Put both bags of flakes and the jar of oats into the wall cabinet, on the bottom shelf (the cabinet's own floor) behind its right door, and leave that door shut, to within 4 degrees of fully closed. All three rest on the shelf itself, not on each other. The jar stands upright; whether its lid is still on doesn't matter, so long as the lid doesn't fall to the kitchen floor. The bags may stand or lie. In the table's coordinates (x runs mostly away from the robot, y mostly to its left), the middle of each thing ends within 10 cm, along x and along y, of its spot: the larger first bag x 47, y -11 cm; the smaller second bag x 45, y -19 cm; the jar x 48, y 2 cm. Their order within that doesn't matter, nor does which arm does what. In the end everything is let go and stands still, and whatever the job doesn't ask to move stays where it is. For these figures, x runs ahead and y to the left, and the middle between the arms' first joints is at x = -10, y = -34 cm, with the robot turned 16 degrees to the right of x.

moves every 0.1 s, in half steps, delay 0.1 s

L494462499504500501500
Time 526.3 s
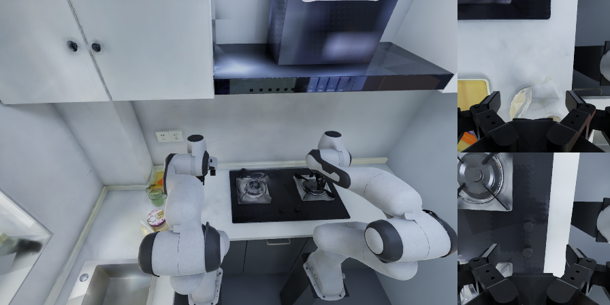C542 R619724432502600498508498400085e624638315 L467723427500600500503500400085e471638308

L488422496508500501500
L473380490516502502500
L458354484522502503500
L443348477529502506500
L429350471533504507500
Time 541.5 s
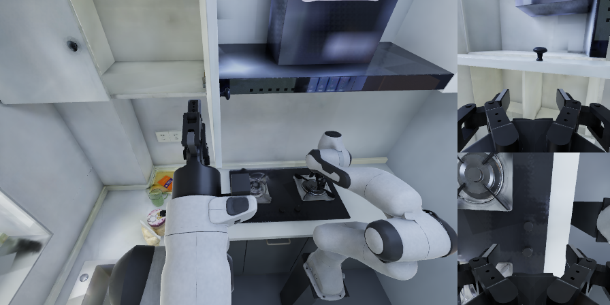C542 R619724432502600498508498400085e624638315 L486551336495467594501594533062e478690267

L432558494483506508500
L430562496478506509500
L429566500474504510500
L427570503470502510500
L428572508468502510500
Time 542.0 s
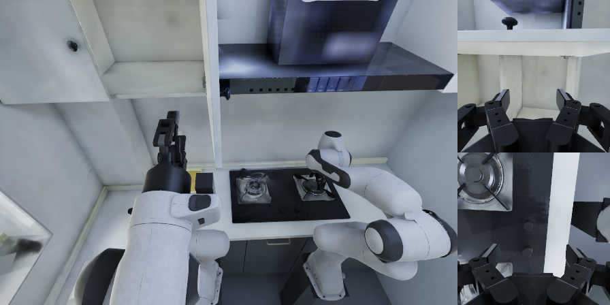C542 R619724432502600498508498400085e624638315 L474561340499484599501599516062e471690267

L429572514468504510500
L433568518468504510500
L436568525469506508500
L439568529469508506500
L441572532469510504500
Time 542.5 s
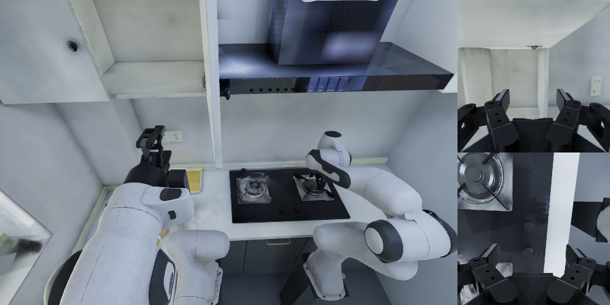C542 R619724432502600498508498400085e624638315 L464575346501507600501600493062e467689267

L453552519479510505500
L457556520481512503500
L457564520481514503500
L456578526478516501500
L460568522482514501500
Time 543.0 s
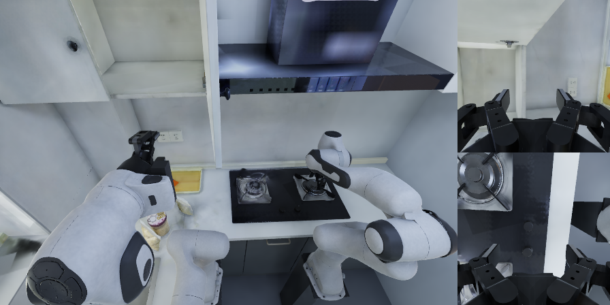C542 R619724432502600498508498400085e624638315 L457585352507525597504597475062e462687268

L463574529484518500500e486518496
L467580534482520499500e488520496
L468590538480522497500
L480576527486522496500
L486576528489526494500
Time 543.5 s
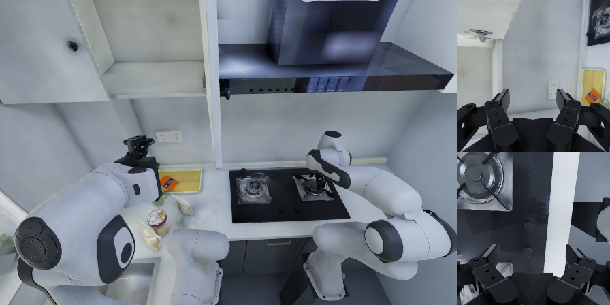C542 R619724432502600498508498400085e624638315 L449598360513539591506592460062e458686269

L490580529487530492500
L489590533485532490500e493526493
L492578525491530491500e503524492
L492578525491530491500
L494582527490528488500
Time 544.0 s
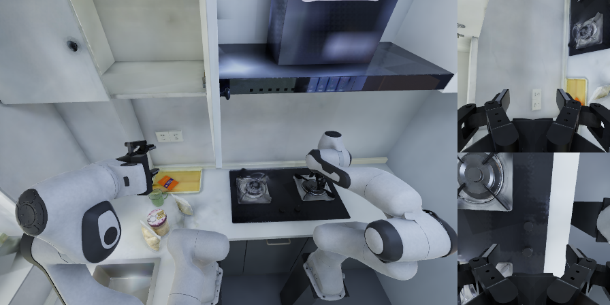C542 R619724432502600498508498400085e624638315 L445610367525549584507585448062e454687269

L493588531488530488500
L498574524494528489500e513512494
L498574528494530489500e511508496
L498578530492530489500
L495586534490530488500
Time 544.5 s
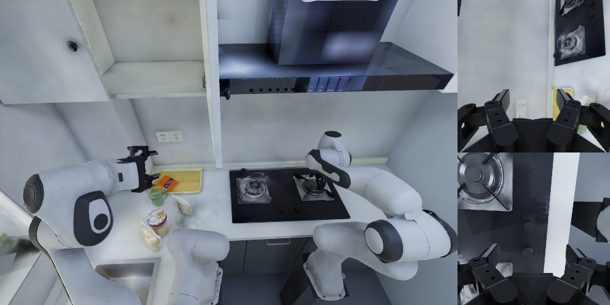C542 R619724432502600498508498400085e624638315 L442624374537556574507578438062e452687270

L498570526494526489500
L500570526494528487500e514490500
L502572529492530487500e510486503
L499580534490532486500
L500566528494526489500
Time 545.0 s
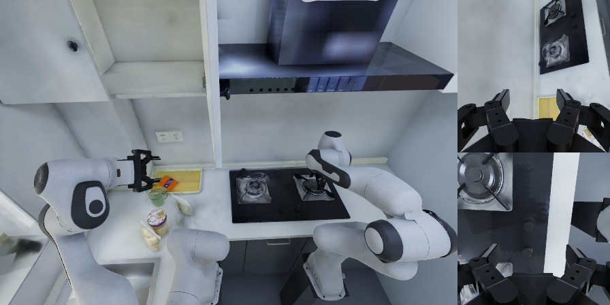C542 R619724432502600498508498400085e624638315 L439637381548561562504570428062e450684271

L500568528494526487500
L502570529492528487500e492480511
L501578533490530486500e484478514
L502564529496528487500
L501566533494528487500
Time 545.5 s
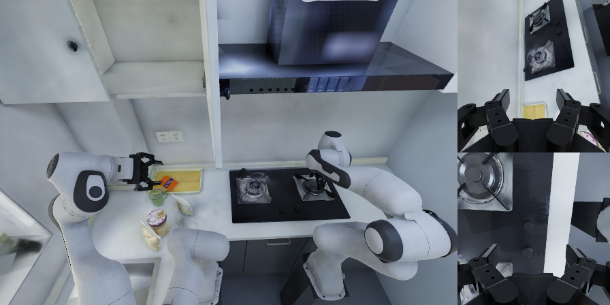C542 R619724432502600498508498400085e624638315 L437651389557566549500560420062e446679274

L499570532494528489500
L497580534492530489500
L496570528493526491500
L492576529493524493500
L489580531493524495500
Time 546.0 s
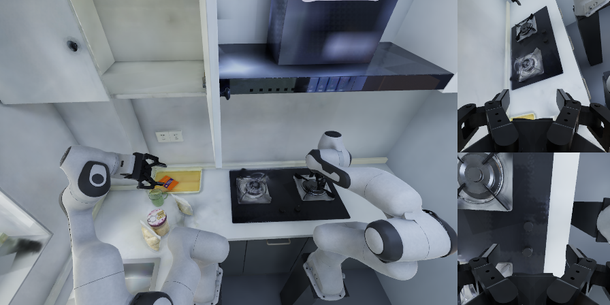C542 R619724432502600498508498400085e624638315 L436663396566567534493550414062e439674280

L489588535490526497500
L492574527493524495500
L492576529493524495500
L489580531492524497500
L485586534490526497500
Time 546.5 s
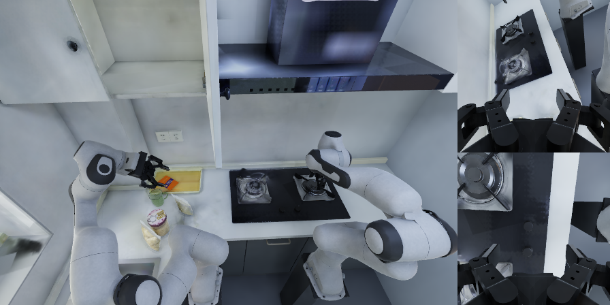C542 R619724432502600498508498400085e624638315 L434676404569570520485540410062e432668288

L486570526493522495500
L485570530493522495500
L481572532492522497500
L478580537492524499500
L482566530494520497500
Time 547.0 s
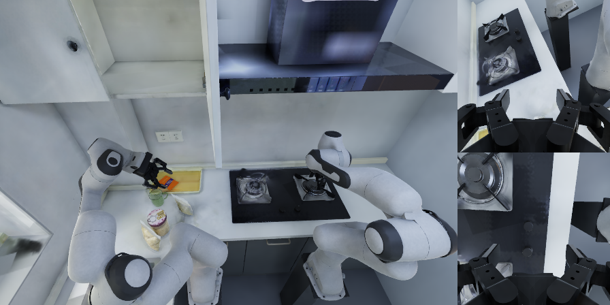C542 R619724432502600498508498400085e624638315 L432689411569572505476529407062e425663298

L481568534494520497500
L478572537494520497500
L476580541492520499500
L479570535494518497500
L480572538494518497500
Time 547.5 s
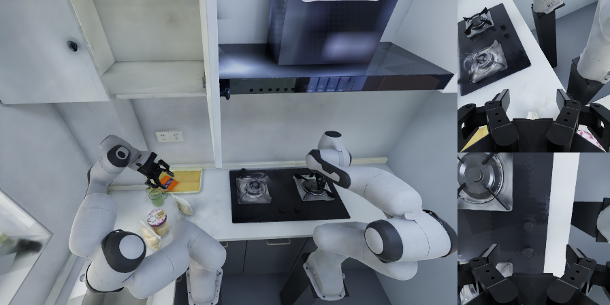C542 R619724432502600498508498400085e624638315 L430702419567573491467518407062e419658311

L478576541496518497500
L475584545494518499500
L479572535496516497500e490482571
L481574536496514497500
L479580535496514497500
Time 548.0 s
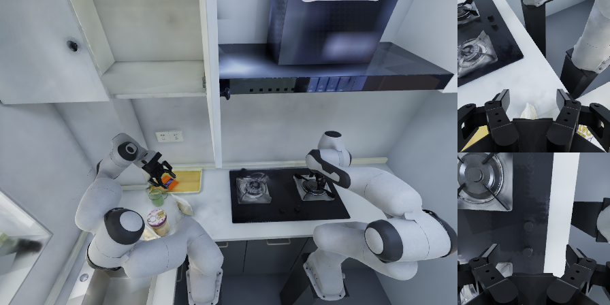C542 R619724432502600498508498400085e624638315 L427713428563575479460509409062e414655326

L476588539496514497500
L480578529499514496500
L484582528499514496500
L484586526499512494500
L484594526499512494500
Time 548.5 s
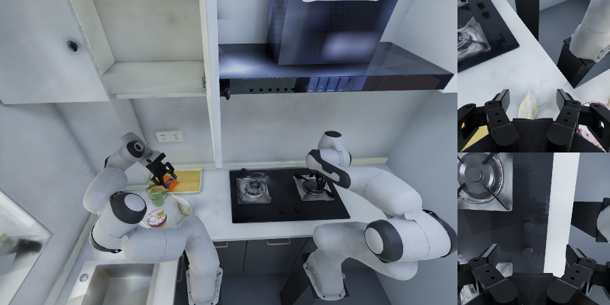C542 R619724432502600498508498400085e624638315 L425725436558576472455501411062e412654340

L485586520499510492500
L492582511501510490500
L496576501502508488500
L499572496504508488500
L501568492504506486500
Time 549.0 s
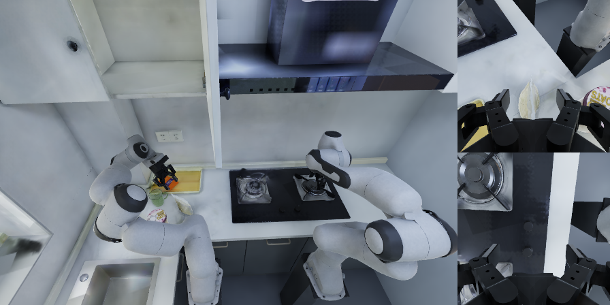C542 R619724432502600498508498400085e624638315 L423737441555577467453496412062e409657349

L505562491504506484500
L507558491505506482500
L510554489505506482500
L512554490507508483500
L511554492507508483500
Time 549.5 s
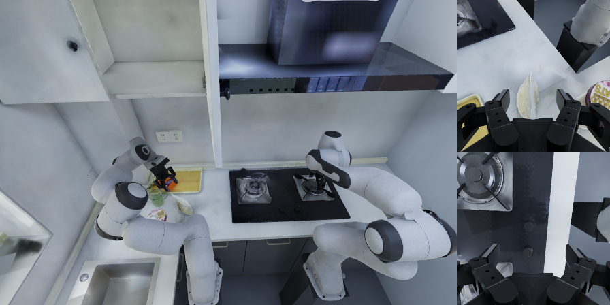C542 R619724432502600498508498400085e624638315 L422742442553578466453494412062e409658352

L513554492507506483500
L516552490505506481500
L516546488505506481500
L516542486505506481500
L514540486507506481500
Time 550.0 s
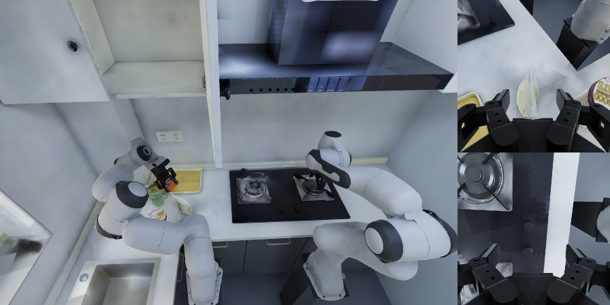C542 R619724432502600498508498400085e624638315 L421744443552578466452493412062e408658353

L514538486507506481500
L514538486507506481500
L516536488505504481500
L516528490504502484500
L513516494501500490500
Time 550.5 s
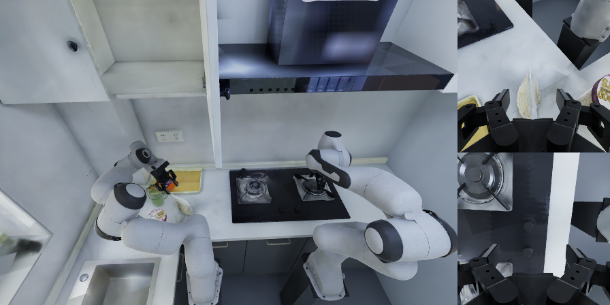C542 R619724432502600498508498400085e624638315 L422748442556576466450498413062e407660353

L507504497
L500494498
L494492497
L494490497
L495492495
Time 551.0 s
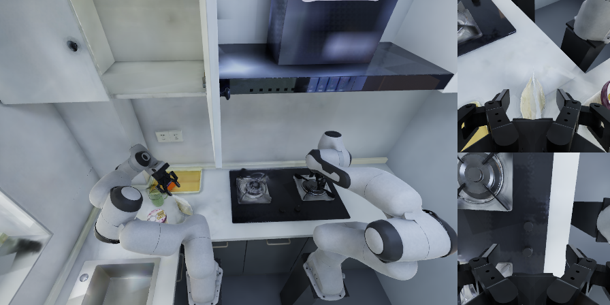C542 R619724432502600498508498400085e624638315 L424750442560573467450501413062e404664352

L495494495
L495496495
L497498495
L499500496
L501500496
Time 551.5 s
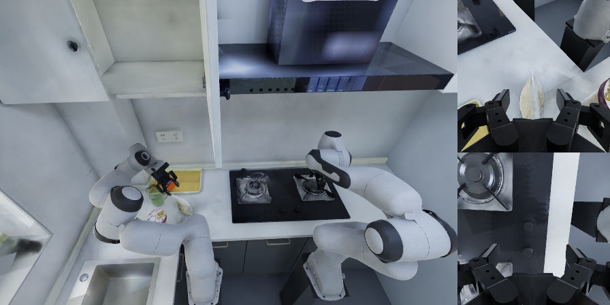C542 R619724432502600498508498400085e624638315 L423749442558574467450501413062e405663352

L503502496
L504502499
hold
hold
hold
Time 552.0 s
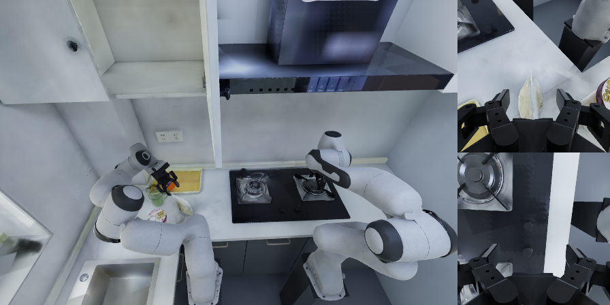C542 R619724432502600498508498400085e624638315 L423749441558574466450499413062e405662352

hold
L513526494500502498500
L526552488
L535568483502506498500
L537578483502506498500
L534580487504506499500
L527570494504506499500
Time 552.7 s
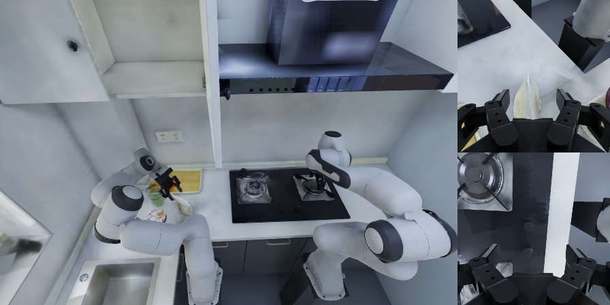C542 R619724432502600498508498400085e624638315 L427758437557574464449498414062e405663351

L522560501505506497500
L517546509505504497500
L512536512507504495500
L510524514507504495460
L508516515507504495460
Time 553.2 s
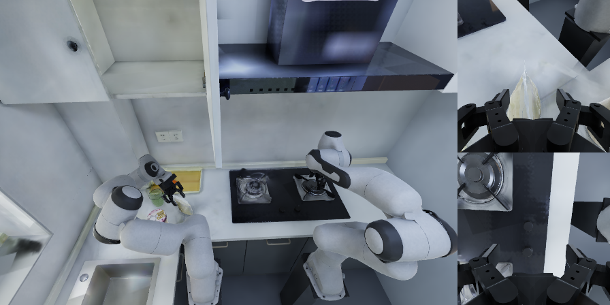C542 R619724432502600498508498400085e624638315 L430767435556574463448497414061e404664352

L506512515505502497460
L506510515505502497460
L506510515505502497472
L506510515505504497481
L506510515505502497482
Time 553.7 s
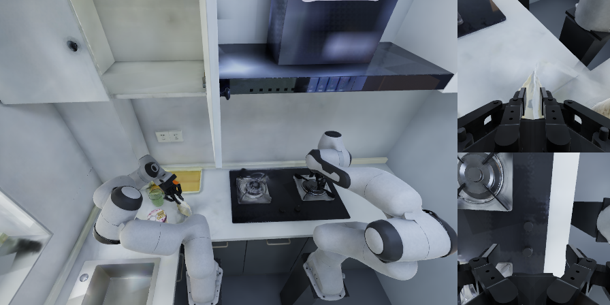C542 R619724432502600498508498400085e624638315 L430767435556574464448497415018e403665352

L506510515505502497482
L504510513505502497482
L504510513505502497490
L504510513505502497490
L504510513505502497490
L504510513505502497490
L504492513505502497490
L504474513505502497490
L504446513505502497490
L503418510
L499400506
L496392501e514478472
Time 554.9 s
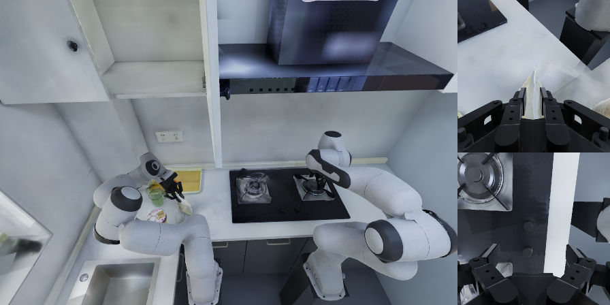C542 R619724432502600498508498400085e624638315 L431763437555576464446499416018e404664351

L496416499499496496490e511482477
L500440498497494493490
L505460497495494493490
L507470497495494493490
L508470497495494493490
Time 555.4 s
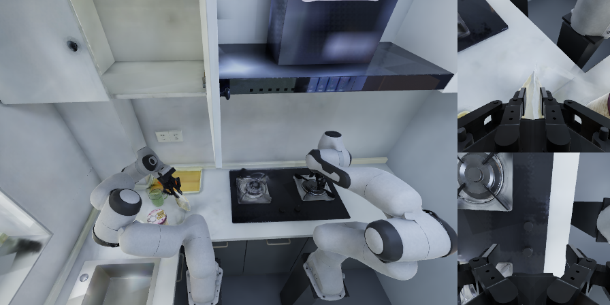C542 R619724432502600498508498400085e624638315 L430755437554577465445500416018e404663348

L508470497495496493490
L504474499497496495490
L500480500
L498488500
L498494498
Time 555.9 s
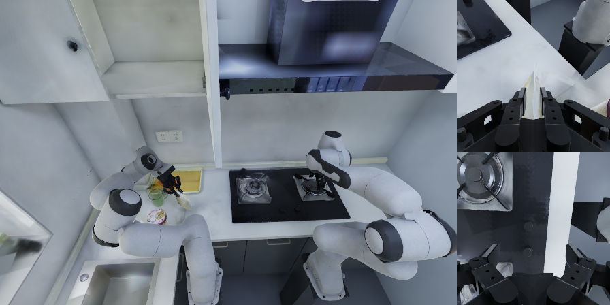C542 R619724432502600498508498400085e624638315 L431751437557574465447500415018e405663348

hold
hold
hold
hold
hold
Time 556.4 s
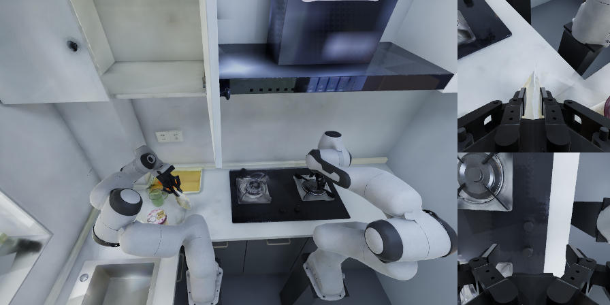C542 R619724432502600498508498400085e624638315 L431751437557574465448500415018e405662348

L502504498
L502504498
L503460496500496498490
L505414493500492498490
L504372486500484498490
L499348482500476502490
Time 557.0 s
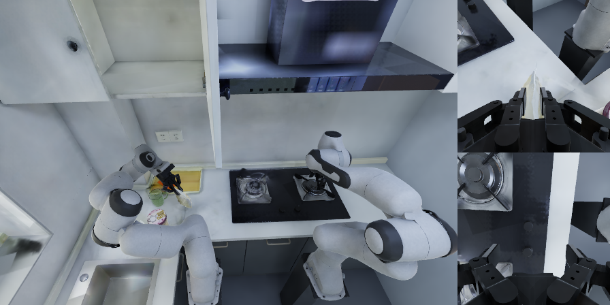C542 R619724432502600498508498400085e624638315 L432744436560573466449501414018e407660345

L495342479498468502490
L495344477498462502490
L496348475498458500490
L496348475498456500490
L496348473498454498490
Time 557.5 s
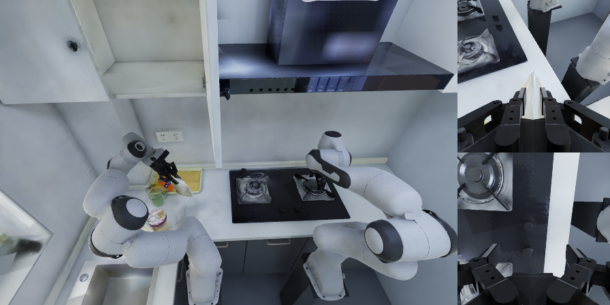C542 R619724432502600498508498400085e624638315 L435714433566571478468500405018e416651332

L496346473501452496490
L496342473501450496490
L494338473503450496490
L492332471505448497490
L490328468507448495490
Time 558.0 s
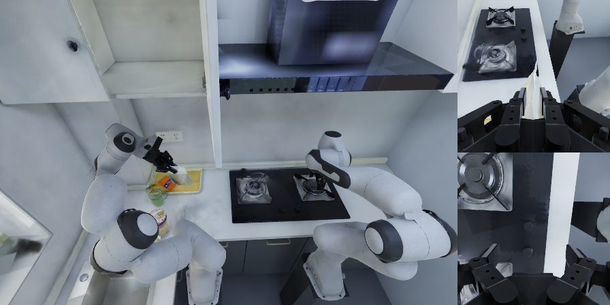C542 R619724432502600498508498400085e624638315 L438687428571570496498497400018e427647318

L489322464509448495490
L487320462509450495490
L484318459509450495490
L484318459509450495490
L481318461508452497490
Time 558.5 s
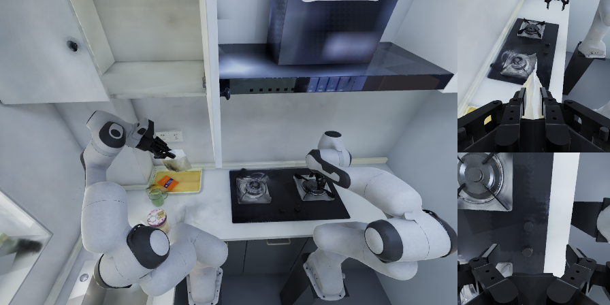C542 R619724432502600498508498400085e624638315 L440658425570570518528497404018e436647308

L481366467508466497490e530502474
L481364467508466499490e531496482
L483358465507460497490
L485336461507454497490
L492320456508448497490
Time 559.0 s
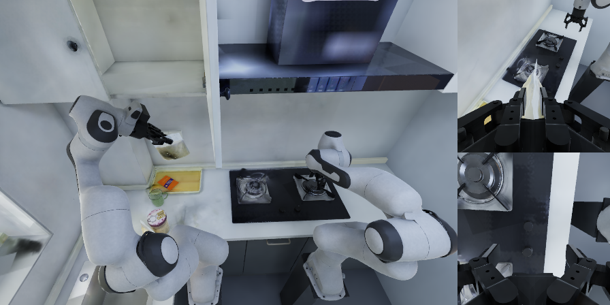C542 R619724432502600498508498400085e624638315 L441634421565568534549497413018e442646305

L487362464510460499490
L489362462510460497490
L492358460511456496490
L498338457513448492490
L503320452517442492490
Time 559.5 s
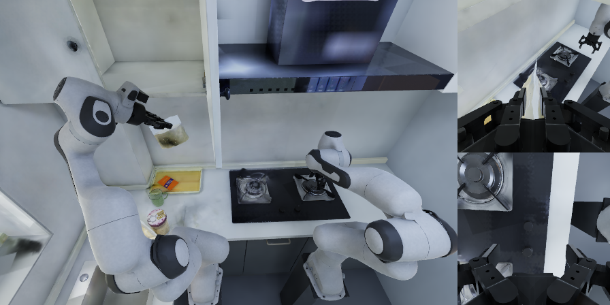C542 R619724432502600498508498400085e624638315 L445611416557566549568497426018e449644304

L496358459517454496490
L496356457519454497490
L498348457521450495490
L505328454523442493490
L500358458521454495490
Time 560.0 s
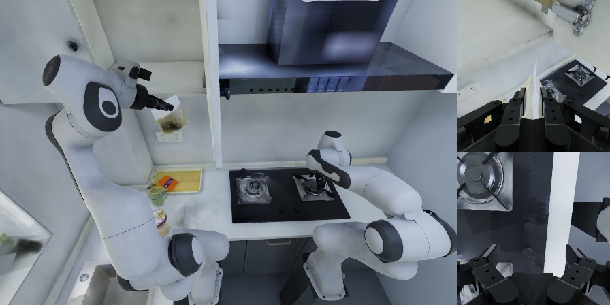C542 R619724432502600498508498400085e624638315 L451589412543562565584497447018e458642305

L504352460523452497490
L503342464525448498490
L508326485527442498490
L498358484524454502490
L500356500524452503490
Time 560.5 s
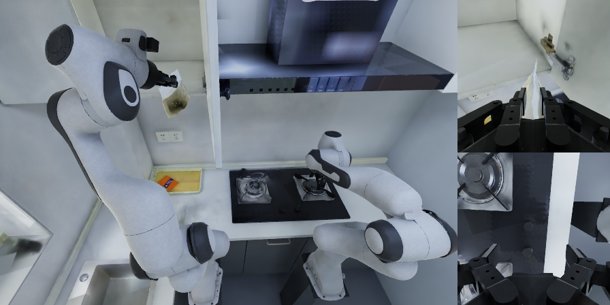C542 R619724432502600498508498400085e624638315 L458568411528555578595496468018e465637311

L491382521522460503490
L489396537520464503490
L487410549519470505490
L484424528518476505490
L482434526518480505490
